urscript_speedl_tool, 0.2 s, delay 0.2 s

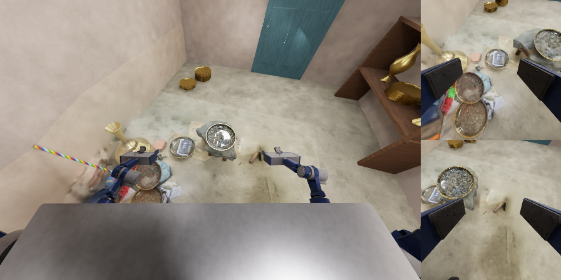R 382 736 446, -1 69 73, 100 -2 3, 86. L -373 737 448, 1 67 74, 100 1 -2, 86. Base. Camera 1286, 1 81 59, 100 -1 0

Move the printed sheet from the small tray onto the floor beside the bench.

speedl(in_tool([0.000, 0.000, 0.000, 0.00, 0.00, 0.00]), a=5) # right
rq_move(0) # right
speedl(in_tool([0.000, 0.000, 0.000, 0.00, 0.00, 0.00]), a=5) # left
rq_move(0) # left
set_base([0.048, -0.006, -0.01])
